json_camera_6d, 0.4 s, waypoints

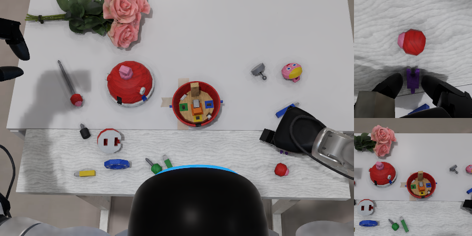R 231 55 857, 8 22 97, -97 -21 13, 25, tips -9 60 127, -13 94 124, -48 36 55. L -243 -84 622, 65 29 70, 35 -94 7, 13, tips 16 75 122, 16 94 127, 51 47 52. Camera 845, -6 -35 -93
{"right": {"position": [0.231, 0.055, 0.857], "rotation": [-0.232, 0.953, -0.196, -0.969, -0.210, 0.128], "gripper": 0.025, "thumb": [-0.009, 0.060, 0.127], "index": [-0.013, 0.094, 0.124], "middle": [-0.048, 0.036, 0.055]}, "left": {"position": [-0.243, -0.084, 0.622], "rotation": [-0.672, -0.196, 0.714, 0.347, -0.935, 0.070], "gripper": 0.013, "thumb": [0.016, 0.075, 0.122], "index": [0.016, 0.094, 0.127], "middle": [0.051, 0.047, 0.052]}}

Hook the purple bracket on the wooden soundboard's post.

{"right": {"position": [0.231, 0.055, 0.857], "rotation": [-0.225, 0.954, -0.198, -0.971, -0.203, 0.125], "gripper": 0.000, "thumb": [-0.008, 0.066, 0.125], "index": [-0.012, 0.089, 0.122], "middle": [-0.048, 0.036, 0.055]}, "left": {"position": [-0.243, -0.085, 0.622], "rotation": [-0.672, -0.189, 0.716, 0.345, -0.936, 0.076], "gripper": 0.014, "thumb": [0.016, 0.076, 0.121], "index": [0.016, 0.092, 0.126], "middle": [0.051, 0.047, 0.052]}}
